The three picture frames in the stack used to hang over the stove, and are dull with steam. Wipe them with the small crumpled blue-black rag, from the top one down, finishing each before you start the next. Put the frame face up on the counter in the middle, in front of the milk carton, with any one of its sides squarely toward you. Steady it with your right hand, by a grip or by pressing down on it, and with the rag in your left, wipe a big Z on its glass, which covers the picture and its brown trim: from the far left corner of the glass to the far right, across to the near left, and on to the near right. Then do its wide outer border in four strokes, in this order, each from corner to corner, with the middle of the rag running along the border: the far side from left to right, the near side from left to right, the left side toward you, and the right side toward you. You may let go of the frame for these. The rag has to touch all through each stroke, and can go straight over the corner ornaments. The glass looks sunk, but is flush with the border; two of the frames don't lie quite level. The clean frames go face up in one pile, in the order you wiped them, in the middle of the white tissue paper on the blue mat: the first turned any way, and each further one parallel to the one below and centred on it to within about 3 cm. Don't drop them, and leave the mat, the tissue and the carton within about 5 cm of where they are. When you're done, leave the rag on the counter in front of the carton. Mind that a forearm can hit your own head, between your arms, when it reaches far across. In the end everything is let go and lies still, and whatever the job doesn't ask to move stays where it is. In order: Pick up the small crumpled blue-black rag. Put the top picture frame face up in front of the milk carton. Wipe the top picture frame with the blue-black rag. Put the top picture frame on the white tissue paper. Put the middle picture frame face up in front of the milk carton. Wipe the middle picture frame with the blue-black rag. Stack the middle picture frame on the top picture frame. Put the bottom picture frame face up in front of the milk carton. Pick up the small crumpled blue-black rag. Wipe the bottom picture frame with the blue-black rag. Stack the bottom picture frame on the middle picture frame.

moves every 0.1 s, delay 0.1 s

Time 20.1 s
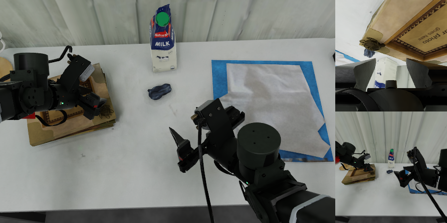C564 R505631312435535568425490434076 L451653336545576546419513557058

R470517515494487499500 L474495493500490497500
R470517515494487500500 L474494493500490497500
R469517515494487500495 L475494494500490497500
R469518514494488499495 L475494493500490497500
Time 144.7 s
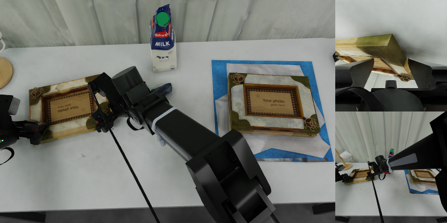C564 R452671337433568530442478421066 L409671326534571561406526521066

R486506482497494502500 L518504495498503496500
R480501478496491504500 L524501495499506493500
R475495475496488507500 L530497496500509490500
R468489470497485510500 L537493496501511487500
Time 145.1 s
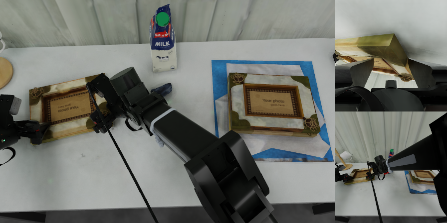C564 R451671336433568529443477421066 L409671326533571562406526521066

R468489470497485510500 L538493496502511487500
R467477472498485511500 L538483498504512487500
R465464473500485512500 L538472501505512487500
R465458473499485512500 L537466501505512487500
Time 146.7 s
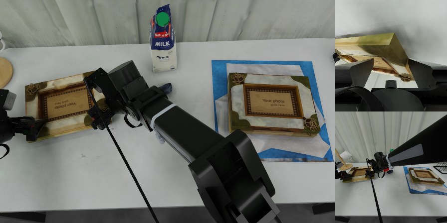C564 R451665336432568529443477421066 L409664325534572561406527521066

R489476464499489511500 L561485493505515487500
R496475465500492512500 L568484492505516488500
R495474467501494512500 L567484492505516488500
R493474468502494512500 L566485490505515489500
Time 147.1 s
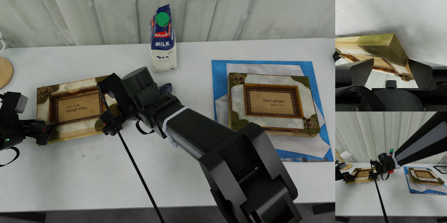C564 R463666331435569531438475426066 L420664322538571559407528526066

R493473469502494512500 L565486489504515488500
R493473471503494512500 L566486488504515488500
R493473472503495512500 L566486487504515488500
R494473473503495512500 L566486487503515489500
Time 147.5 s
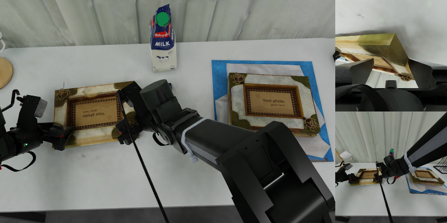C564 R475666325440570537430476433066 L432664319540571558409527531066

R494473475503494512500 L565486486503516489500
R493473476503494512500 L565486486503516488500
R494474476503494512500 L565486484503516488500
R494474477503495513500 L565486484502516488500
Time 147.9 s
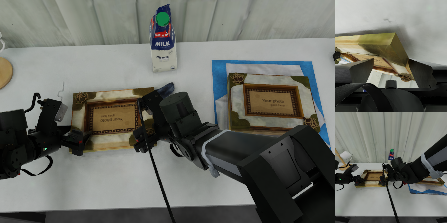C564 R485666320444571542424476440067 L442664316542571556410526535066

R494474479503495513500 L565485484502516489500
R494474480503495513500 L565485483502516489500
R494474480503494512500 L565485482502516488500
R494475481504494512500 L565485482502516488500
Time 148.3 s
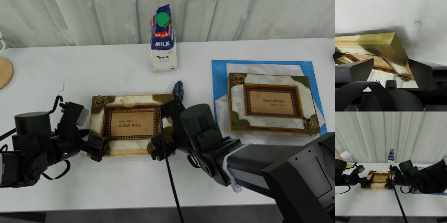C564 R497666315449572547418475449067 L455664313545572553412526539066

R494475482504494513500 L564485482502516488500
R493477484504494513500 L563486482502516488500
R492478485504493513500 L561487482502516488500
R486485487505491513500 L555493484502515488500
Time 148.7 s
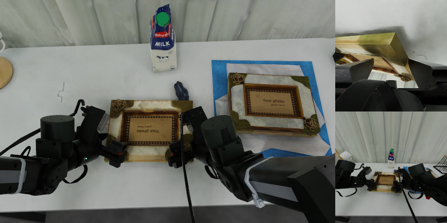C564 R509666311454572552413475458067 L467664310547572551414526544066

R482490489505488513500 L550499485502514488500
R473489493505487512500 L541498487502513489500
R467486494505485512500 L535494489502513489500
R463485493505484512500 L531491492502512489500
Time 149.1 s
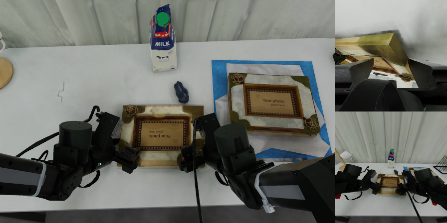C564 R515669309457572554411475462067 L473668308548572550415526545066

R464486493504485512500 L531491491502512489500
R464488490502485512500 L530491490501512489500
R465490489501485512500 L530493489500512489500
R466491487500485511500 L529494488499512489500
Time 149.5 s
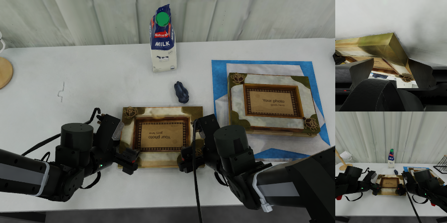C564 R514671310457572555411476461067 L473670308548573549414526545066

R467494485499485511500 L528494487498511490500
R475494489499489508500 L521494491499508493500
R483495493500493505500 L514495496501504496500
R495498494500496501500 L502497500501501499500
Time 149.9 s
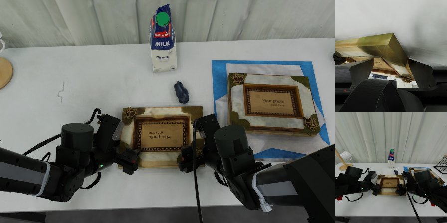C564 R514671310456571555411476461067 L473671308548573550414526545066

R507500497500500498500 L491499504501498502500
R510498497 L488497504501498502500
R514495497 L485495503
R511489496500499499491 L490483506502500502500
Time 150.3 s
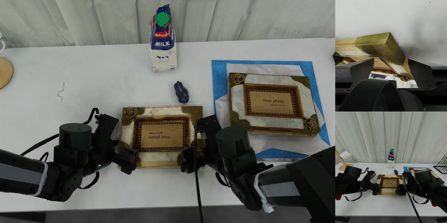C564 R517671310457572555411477462066 L470670308546573550414525544066

R505483496501498500491 L496472508501502502500
R500485493505496499483 L506473517502506503500
R500491489508495499487 L512482523502508504500
R499495489510495498485 L516493526502510506500
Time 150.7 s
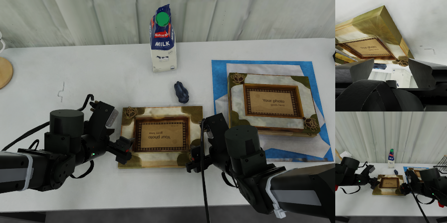C564 R519667308457570557411478459050 L470661314547572550415522548066

R498493492512495499491 L517499527502511506500
R498494493512495499489 L517503527502511507494
R499496492512495498493 L518503528502512507494
R498496491512495498486 L518503529503512506495
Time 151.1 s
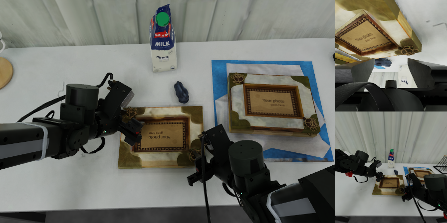C564 R518666304453562563414485451033 L478660327549574545423513562061

R498496491512495498489 L517503529503512506500
R499496492511495499483 L516503526502511506500
R499496494510496499488 L514503521502509505500
R499496495508496499493 L511503516501507504500
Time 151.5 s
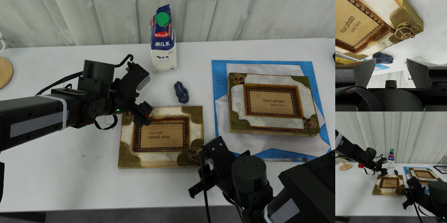C564 R518666301451555568417493445012 L484660338551576541431506573059

R499496496505497499500 L506504509500504503500
R499497496504498499489 L505503508500504503495
R499499495504498499489 L505503509500504503495
R500499495504498499500 L505502509501504502500
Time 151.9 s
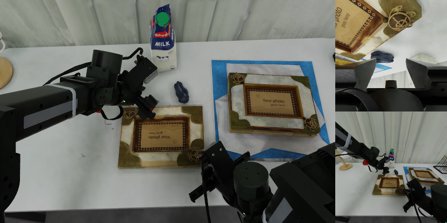C564 R517665300449551569418496443000 L487660342551577539436504576055

R500498496504498499500 L504503507501503502500
R500498497503498500500 L503503506
R500498496503498499500 L504502506500502502500
R500498496503498499500 L503502507500502502500
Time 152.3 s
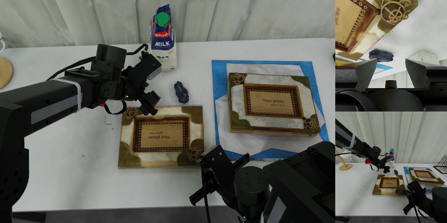C564 R517665299448549570419499441000 L488660344551578538438502579055

R500498496 L503503507500502502500
R500499497 L501504504
R500499497 L500503501
R500499497 L499502500
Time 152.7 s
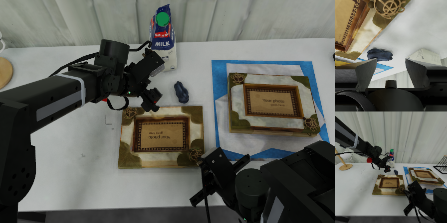C564 R517665299448548571419500441000 L489660346551578537440502580055

R500499498 L499502501
L499502501
L499502501
L499502501
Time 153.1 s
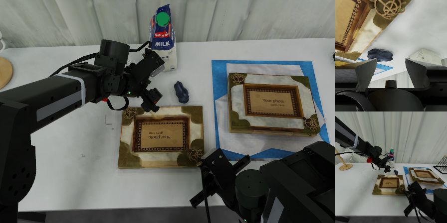C564 R517665298448548571420501440000 L489661346551578536440502580055

L499501501
hold
hold
hold
hold
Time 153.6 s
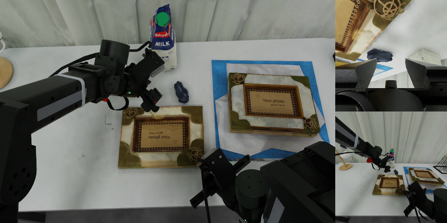C564 R517665298448548571420501440000 L489661346550578537440501580055

L505501500500493500500
L510501499500486500500
L514499499501481499500
L514494502502479499500
L512493504502478499506
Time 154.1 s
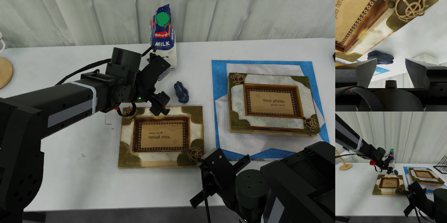C564 R517665298448548571420501440000 L493663344543579543428500570055

L511494502501478499506
L511495501501478498505
L511495502501478498500
L511496502501478499500
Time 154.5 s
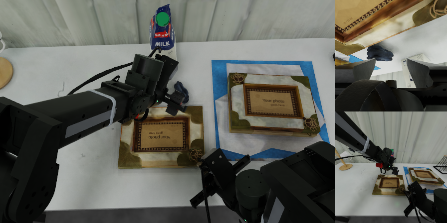C564 R517665298448548571420501440000 L499662344528579554412499547061

L511497501501478499500
L509500499500478500505
L508501499500478500505
L507500499500479500505
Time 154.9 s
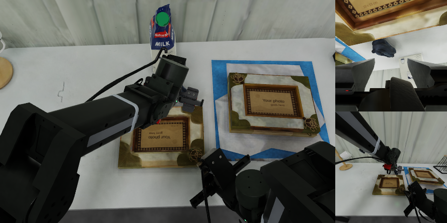C564 R517665298448548571420501440000 L503661345515578560404499527064

L506501498500482500500
L504501498500484500500
L503501499500486500500
L503500499500486500500
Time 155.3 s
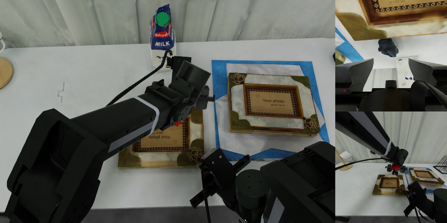C564 R517665298448548571420501440000 L507661344502578562400498505067

L503500498500486500500
L501501498500489501500
L499501498500493501500
L497501500501496501500
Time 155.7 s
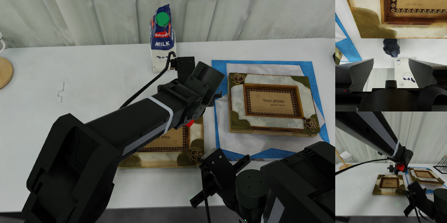C564 R517665298448548571420501440000 L509661344495578562400498494067

L496499501
L497499501
L498499501
L498498501
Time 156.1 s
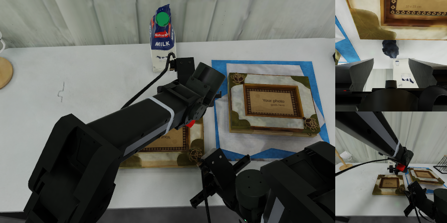C564 R517665298448548571420501440000 L509662344493578562400498492067

hold
hold
hold
hold
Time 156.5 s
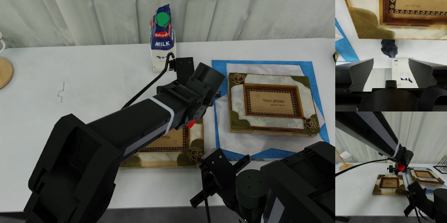C564 R517665298448548571420501440000 L508662344493578563400498491067

L501508506
L502518511
L500523512
L498522510
L500516510
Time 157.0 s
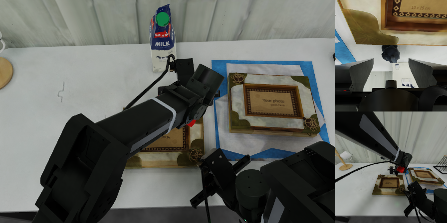C564 R517665298448548571420501440000 L509667347492577563401498490067

L500515510
L500512506499501500460
L500507502498501500460
L501503500499502500460
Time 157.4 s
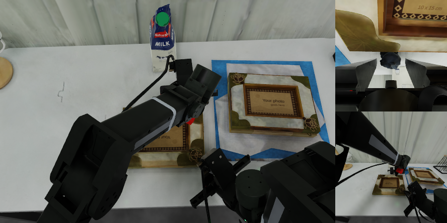C564 R517665298448548571420501440000 L508671351492577563401498490035

L500503499499502500465
L500503499499501500467
L500503499498501500468
L500503499498501500468
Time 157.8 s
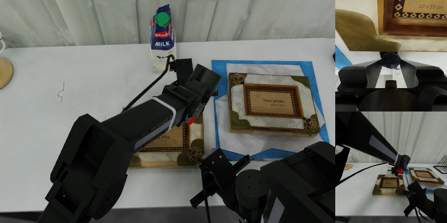C564 R517665298448548571420501440000 L509671350492577563400498491033

L500489499
R500500501 L499474499
R501500501500499500500 L495469496500507500490
L491470495502513499490
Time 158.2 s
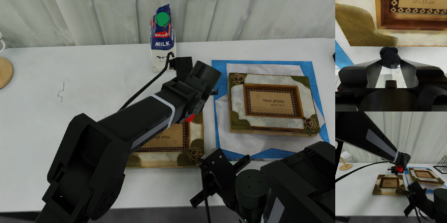C564 R517665298448548570420500440000 L508665349494579562400497494033

R500500501500498500500 L488483494502519499490
R500501501 L487491495503521500490
R500502501 L488493495503522500490
R501503500 L490492495503522499490
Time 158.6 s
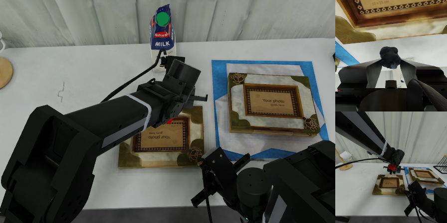C564 R517665299447548570421500439000 L502663345506579561401497514033

R500503500 L490491494503523499490
R500502500 L489492494503523499490
R500502501 L489492494504523499490
R500503500 L490492493504523499490
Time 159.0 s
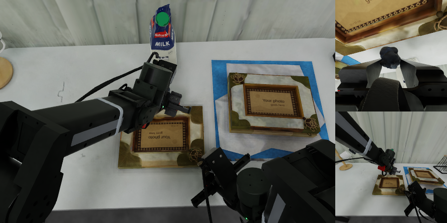C564 R517666298447548570421500439000 L496663341523579557408497540033

R500503500 L490492493503523499490
R500503500 L489492492503523499490
R500502501 L488493491503523499490
R500502501 L488494490503524499490
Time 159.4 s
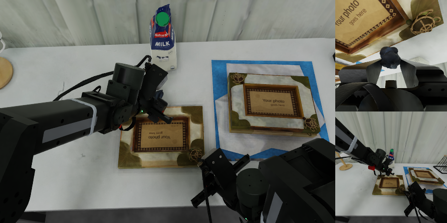C564 R517667298447548570421500439000 L490662338538578550422498563033

R500502500 L489494489502524500490
R500503500 L489495488502524500490
R500503500 L489495487501524499490
R500503500 L488494488502524499490
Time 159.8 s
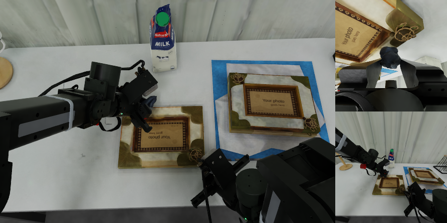C564 R517668298447548570421500439000 L484662334550578538443497582033

R500502501 L487495487502524499490
R500502501 L488496486501524499490
R501507499499499500500 L490502487501522499490
R503512496498499499500 L492508487500519499490
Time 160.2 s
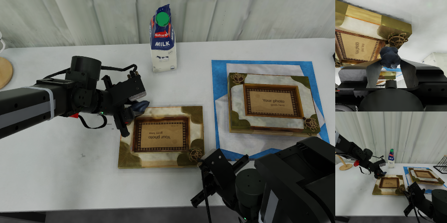C564 R517669299446548569421500439000 L477661330559577523470495595033

R502510497 L496507489499513499490
R503512496496501498500 L499506493499507498490
R504514494495501497500 L502505497500503498490
R505515493494501497500 L502506498
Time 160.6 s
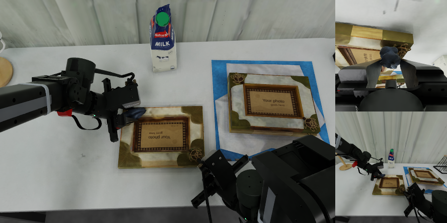C564 R517669299445547570422501438000 L475665328561578516480496598033

R505515493494501497500 L502506498
R505515493494501497500 L500508497499500501490
R505515493494501497500 L498510496498500503490
R505515493494501497500 L497512495497499504490
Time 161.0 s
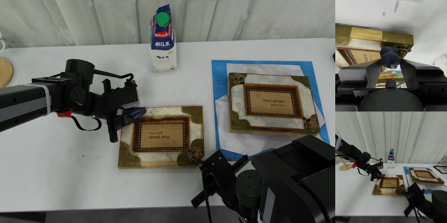C564 R517669299445547570422501438000 L475665328562576516480496598033

R505515493494501497500 L497512495497499504490
R505515493494501497500 L497512495498499504490
R505515493494501497500 L497512495498500504490
R505515493494501497500 L497511495498500504490
R505515493494501497500 L497511495497499504490
R505515493494501497500 L497511495497499504490
R505515493494501497500 L497511495498499504490
R505515493494501497500 L497511495498500504490
R505515493494501497500 L497511495498500504490
R505515493494501497500 L512511493497500503490
